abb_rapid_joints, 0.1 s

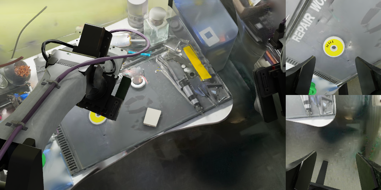R joints -7 71 63 -50 -12 -18, 285 -259 174, 55 15 -83, 26 -97 0, 75. L joints -22 111 80 -45 2 8, 353 111 45, 20 -12 -97, -50 -87 0, 76. Camera 53 35 806, 39 -4 -92, -11 -99 0
T_ROB_R: MoveAbsJ [-6.7,70.6,63.0,-50.1,-12.2,-18.3], vmax, fine, tool0;
T_ROB_R: g_MoveTo 74.7;
T_ROB_L: MoveAbsJ [-21.5,111.3,80.0,-45.1,2.1,8.2], vmax, fine, tool0;
T_ROB_L: g_MoveTo 76.4;

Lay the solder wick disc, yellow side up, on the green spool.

T_ROB_R: g_MoveTo 75.4;
T_ROB_L: MoveAbsJ [-21.3,112.8,78.8,-42.5,2.1,8.3], vmax, fine, tool0;
T_ROB_L: g_MoveTo 77.0;
